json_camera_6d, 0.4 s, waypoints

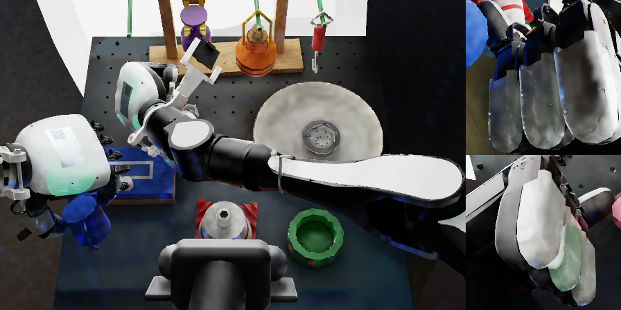R -84 -76 991, 33 9 94, 76 56 -32, 13, tips 22 88 74, 26 52 80, 22 75 6, 41 72 -3, 58 70 -12. L -192 70 782, 21 72 66, 80 -51 30, 44, tips 27 -106 79, 29 -39 86, 13 -78 8, 31 -76 -3, 47 -74 -13. Camera 859, -1 -48 -87
{"right": {"position": [-0.084, -0.076, 0.991], "rotation": [0.553, -0.825, -0.117, 0.765, 0.559, -0.321], "gripper": 0.013, "thumb": [0.022, 0.088, 0.074], "index": [0.026, 0.052, 0.080], "middle": [0.022, 0.075, 0.006], "ring": [0.041, 0.072, -0.003], "little": [0.058, 0.070, -0.012]}, "left": {"position": [-0.192, 0.070, 0.782], "rotation": [-0.554, -0.463, 0.692, 0.805, -0.510, 0.303], "gripper": 0.044, "thumb": [0.027, -0.106, 0.079], "index": [0.029, -0.039, 0.086], "middle": [0.013, -0.078, 0.008], "ring": [0.031, -0.076, -0.003], "little": [0.047, -0.074, -0.013]}}

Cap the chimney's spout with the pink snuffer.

{"right": {"position": [-0.084, -0.092, 0.970], "rotation": [0.552, -0.826, -0.115, 0.768, 0.558, -0.315], "gripper": 0.001, "thumb": [0.022, 0.089, 0.074], "index": [0.026, 0.051, 0.080], "middle": [0.022, 0.075, 0.006], "ring": [0.041, 0.072, -0.003], "little": [0.058, 0.070, -0.012]}, "left": {"position": [-0.192, 0.070, 0.782], "rotation": [-0.554, -0.462, 0.692, 0.806, -0.507, 0.306], "gripper": 0.031, "thumb": [0.026, -0.106, 0.079], "index": [0.029, -0.039, 0.086], "middle": [0.013, -0.078, 0.008], "ring": [0.031, -0.076, -0.003], "little": [0.047, -0.074, -0.014]}}
